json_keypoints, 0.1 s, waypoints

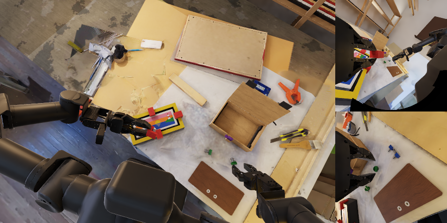R 275 -367 55, 34 18 -92, -47 88 0, 49. L 272 92 170, 16 -96 -22, -67 6 -74, 29. Camera 158 -38 957, 27 9 -96, 36 -93 1
{"right": {"points": [234.0, -389.0, 166.1, 291.5, -397.6, 55.5, 258.9, -336.5, 55.5]}, "left": {"points": [252.8, 207.5, 196.9, 255.2, 93.6, 151.8, 288.5, 90.6, 188.1]}}

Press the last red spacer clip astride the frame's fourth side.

{"right": {"points": [233.5, -390.0, 165.7, 290.8, -397.5, 55.2, 258.9, -337.3, 55.5]}, "left": {"points": [253.9, 201.2, 198.5, 250.2, 95.4, 141.1, 259.6, 88.2, 157.3]}}
